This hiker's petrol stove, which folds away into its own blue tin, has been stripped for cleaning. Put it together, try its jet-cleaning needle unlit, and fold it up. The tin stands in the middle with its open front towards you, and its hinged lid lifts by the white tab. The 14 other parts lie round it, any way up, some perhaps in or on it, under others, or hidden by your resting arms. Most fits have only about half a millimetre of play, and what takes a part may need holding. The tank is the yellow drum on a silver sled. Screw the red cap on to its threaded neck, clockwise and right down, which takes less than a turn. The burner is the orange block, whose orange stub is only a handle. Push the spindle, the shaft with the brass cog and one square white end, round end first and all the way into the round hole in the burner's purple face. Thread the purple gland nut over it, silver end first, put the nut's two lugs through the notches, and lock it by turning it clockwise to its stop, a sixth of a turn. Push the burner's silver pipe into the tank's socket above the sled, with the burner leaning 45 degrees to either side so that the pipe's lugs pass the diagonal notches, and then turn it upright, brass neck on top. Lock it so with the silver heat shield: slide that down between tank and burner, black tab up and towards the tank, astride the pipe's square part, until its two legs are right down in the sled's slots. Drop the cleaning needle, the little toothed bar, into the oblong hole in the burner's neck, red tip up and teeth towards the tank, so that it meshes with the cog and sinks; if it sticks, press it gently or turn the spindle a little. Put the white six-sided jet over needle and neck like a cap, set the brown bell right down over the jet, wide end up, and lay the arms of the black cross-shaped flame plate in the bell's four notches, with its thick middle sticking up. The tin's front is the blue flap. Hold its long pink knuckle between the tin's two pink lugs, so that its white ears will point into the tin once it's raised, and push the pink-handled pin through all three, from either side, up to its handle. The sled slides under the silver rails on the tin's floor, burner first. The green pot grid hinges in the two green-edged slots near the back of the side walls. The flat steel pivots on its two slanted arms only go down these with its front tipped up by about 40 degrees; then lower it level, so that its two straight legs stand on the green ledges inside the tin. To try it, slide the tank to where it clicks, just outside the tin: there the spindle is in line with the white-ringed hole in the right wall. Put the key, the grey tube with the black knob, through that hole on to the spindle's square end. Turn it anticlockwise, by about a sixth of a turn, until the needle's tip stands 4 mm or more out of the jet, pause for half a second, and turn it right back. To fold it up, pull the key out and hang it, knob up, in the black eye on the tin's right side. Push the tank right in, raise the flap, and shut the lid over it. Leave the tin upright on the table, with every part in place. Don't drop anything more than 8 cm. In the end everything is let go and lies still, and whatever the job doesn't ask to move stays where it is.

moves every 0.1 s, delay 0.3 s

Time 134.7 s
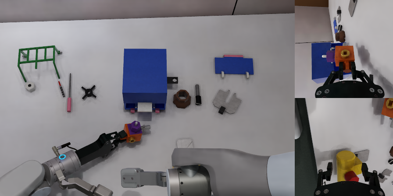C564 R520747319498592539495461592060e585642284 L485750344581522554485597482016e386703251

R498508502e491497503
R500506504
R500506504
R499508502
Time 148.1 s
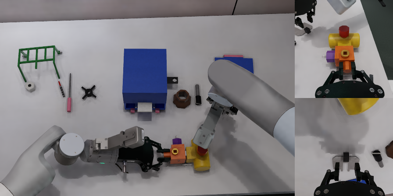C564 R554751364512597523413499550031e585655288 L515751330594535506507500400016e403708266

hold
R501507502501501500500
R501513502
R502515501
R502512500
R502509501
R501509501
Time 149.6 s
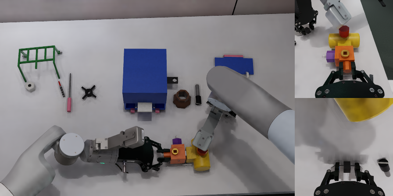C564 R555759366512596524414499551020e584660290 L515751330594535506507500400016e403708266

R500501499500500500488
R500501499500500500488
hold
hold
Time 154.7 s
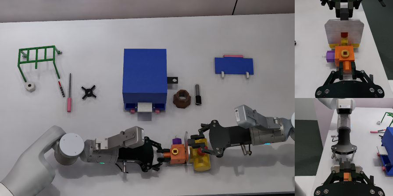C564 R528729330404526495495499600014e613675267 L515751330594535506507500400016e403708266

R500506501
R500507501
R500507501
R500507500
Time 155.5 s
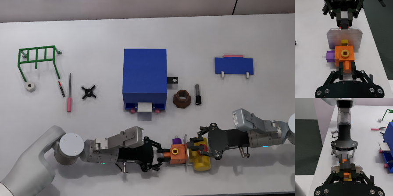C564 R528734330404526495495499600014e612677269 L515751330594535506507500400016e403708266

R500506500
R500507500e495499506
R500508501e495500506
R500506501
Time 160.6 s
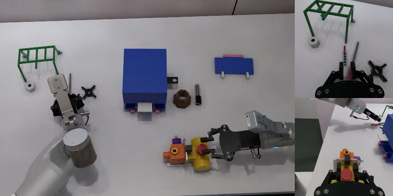C564 R536737331404526494494500600024e611677270 L440754377468550580592499538015e412721261

hold
L496505505
L494508509
L495508510500500501500
L497505507
L499505506
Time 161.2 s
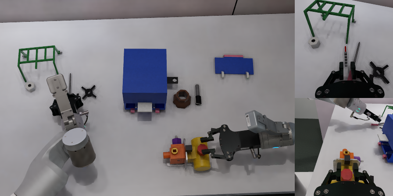C564 R536737331404526494494499600024e611676270 L438756378467550580592499539015e413721261

L499504506
L499504506
L499504506
L499504506
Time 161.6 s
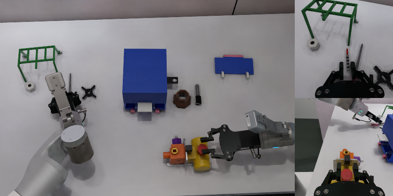C564 R536737331404526494494499600024e611676270 L437758381467550580592499539015e414721262

L500502504
L501500502500500500485
L502499501500500500485
L502499501500501500493
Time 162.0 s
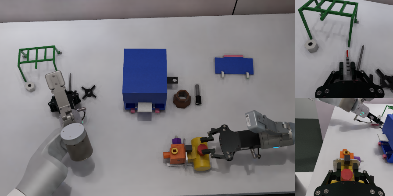C564 R536737331404526494494499600024e611676270 L436760383467550580592499539015e415720263

L501499501500500500495
L500499500500500500495
L501500500500500500495
hold
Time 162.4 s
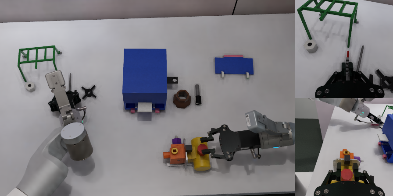C564 R536737331404526495495500600024e611676269 L437760383467550580592500538006e414720263

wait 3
R496494499498501500500 L501493499500501501495
R492487499495503500500 L501486498
R487484498491505501495 L503481492502503505495
R484484498489506501495 L506481488504505507495
R473490496481510501500 L515488473506512515495
R464495495475514501500 L521493460508517522495
R458499491472515501500 L525498451509519525495
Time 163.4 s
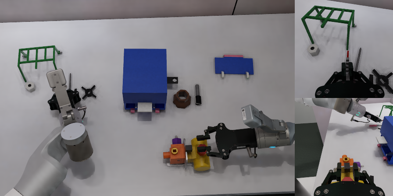C564 R531732331403525498501511599021e613673268 L438753381468546583594504535006e411720261

R457500491472515501500 L526498450509519525495e473504470
R456500490472515501500 L527498450509519524495e475502471
R456499490472515501500 L527499450509519524495
R455498490472515501500 L525499451509519525495
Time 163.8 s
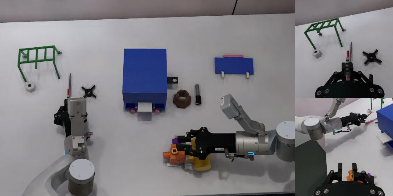C564 R516731331404526512524548585020e614671267 L447748365478523595593533514006e401720253

R455498490472515501500 L524498451509519525495
R460498490476512502500 L521498457507517522495
R464499490479510502500 L519498463506514519495e484492485
R472500493483508501500 L514496472506511514495e489495487
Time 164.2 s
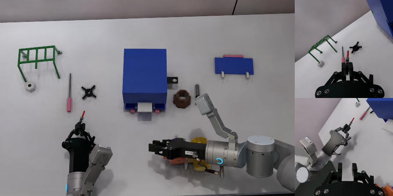C564 R499732330409533524541577550020e612671269 L458746346499504600578563498006e392718244

R476499493487506501500 L511500476504509511495
R480500495489506501500 L509500479504508511495
R480500495489506501500e495521502 L510498480504508511495
R480500495488506501500e498546493 L510497480504508511495
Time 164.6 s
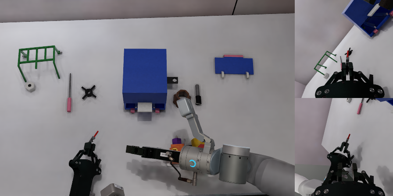C564 R488732328412538528545587523020e608674273 L464745334516498599561579492006e386714240

R479502494486507502500 L510496479504508511495
R482514492486506502500 L506498487502505507495
R483521492488505502500 L502499495
R489519495492504501500
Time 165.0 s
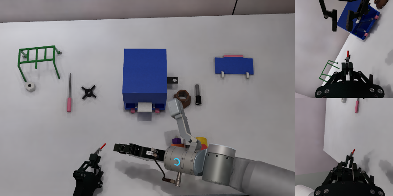C564 R481732328415543530547588504020e606684273 L469744325528495596547588491006e384711239

R492513497495502501500
R496506499e496515495
R499502499e498511495
hold
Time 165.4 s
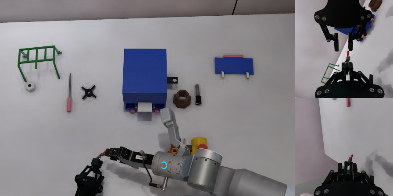C564 R476738325416545529545589492020e602697271 L469744324530496595545589490006e383710238

hold
hold
hold
hold
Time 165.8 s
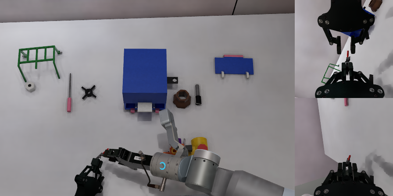C564 R476739325416546529545589490020e601700270 L469743324530496595545589490006e383710238

hold
R495504502498501504500
R490508503497501507500
R489512503496501508500e489524492
R492509502497501505500e490525490
R493507501498501503500
R493505501
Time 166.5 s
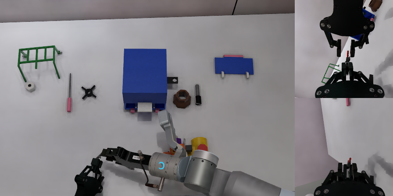C564 R473741326413540529538592489020e600703269 L469743324530496595544589490006e383710238

R493504502
R493503502e489518493
R492503502e487521491
R492503501
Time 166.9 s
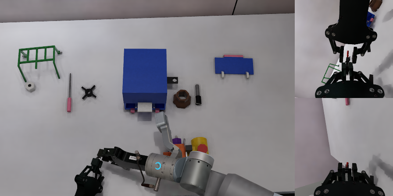C564 R471743327412538529536592487020e596709267 L469743324530496595544589490006e383710238

R496503499499500500481
R499501500500500500481
R500500501500500500489
R500500501500500500495
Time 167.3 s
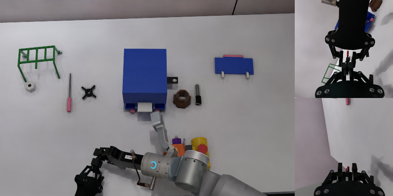C564 R469744328412538528536592487012e593713266 L469743324530496595544589490006e383710238

R500500501500500500495
R500500501500500500495
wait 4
L500500500501500500514
L500500500501500500511
L500501500500500500509
hold
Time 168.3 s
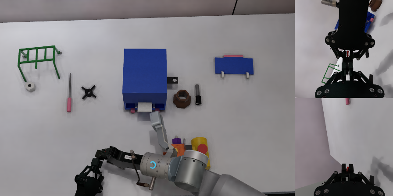C564 R468744328412538528536592487006e593713266 L469743324530495595544589491007e383710238

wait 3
L498499493
L496497487
R501499499501499500495 L493495480
R503498500502498500495e498510491 L492494477
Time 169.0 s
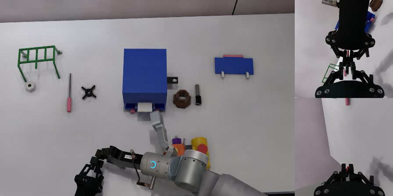C564 R469744328412538529536592487006e593714266 L469743324530495595545589491016e382709237

R513490501512492497495e506502492 L494497485
R522485501519487496495 L497499495
R530483503524484495495 L499499499
R533483505526483494495
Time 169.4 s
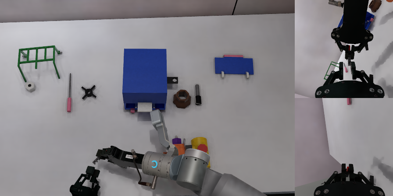C564 R470742327411538526538592496006e595713265 L467742316530495595545589490016e380708234

R534488506526484493495
R534491506526484493495
R532494504524483494495
R531495505523484494495
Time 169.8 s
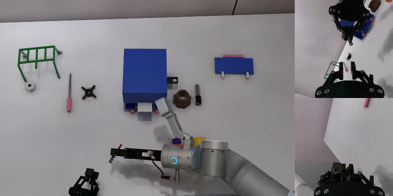C564 R482735327408536517540583538006e601707264 L467741316530495595545589491016e379707234

R531496505524484494495
R532496505525484494495
R533497505525484494495
R533498505526483494495
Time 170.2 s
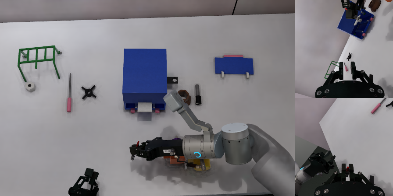C564 R493733328408539507531561573006e607699265 L467741316530495595544589491016e379707234

R533502505526483493495
R532505505525484493495
R528507504521486495495
R524508503518488496495
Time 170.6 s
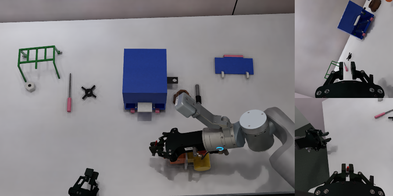C564 R506733328411545499512526596006e610692265 L467741316530495595544589491016e379707234

R516507503512492497495
R510504502507496497495e502492501
R505502501503498498495e501493502
R503500501
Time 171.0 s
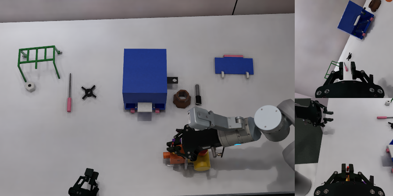C564 R515735329414550496496500600006e612689264 L467741316530495595544589491016e379707234

hold
hold
hold
L506501501497501496500
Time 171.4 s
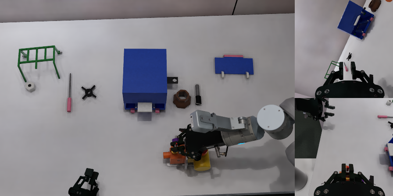C564 R516735329415552496494498600006e612687265 L467741316530495595544589491016e379707234

L511502502495502491500
L523501505490504483500
L531503507486505477500
L535501507486506474500
L535502507485506474500
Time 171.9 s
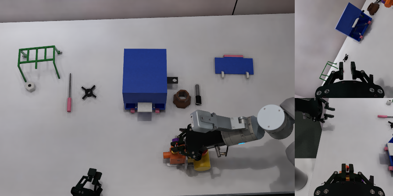C564 R516736329415552496494498600006e612687265 L471743317532500595555582482016e381709235

L534503508485505475500
L535501508485505474500
L535502508485505475500
L533502508486505475500
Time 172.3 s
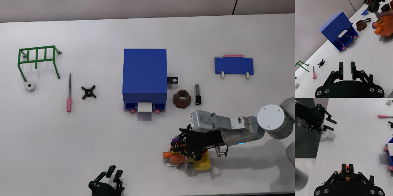C564 R516736329415552496494498600006e612687265 L485744319541507591577550462016e385714238

L528501507489504479500e515515501
L522502506491503483500
L514501504493502489500
L509501503496502493500
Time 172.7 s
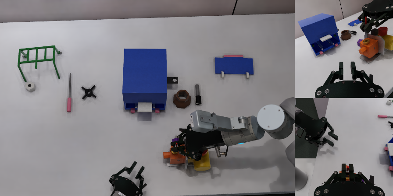C564 R516736329415552496494498600006e612687265 L498745321550509586585513449016e391719241

L504499502498501496500
L501500502
hold
hold
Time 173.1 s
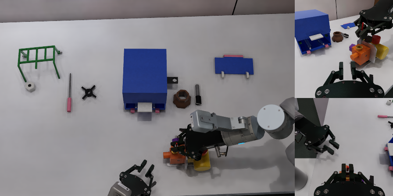C564 R516736329415552496494498600006e612687265 L502746322553509584584500446016e394722241

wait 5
R499502501499500500495
R499504502498500499495
R498505502497501499495
R498505502497501499495
R499503502
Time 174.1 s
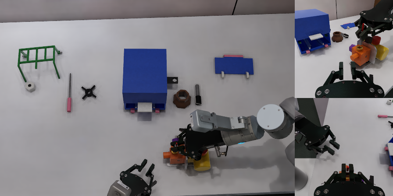C564 R516736330415552495494499600006e612688265 L502746323553509584585499447016e394722241

hold
hold
hold
hold
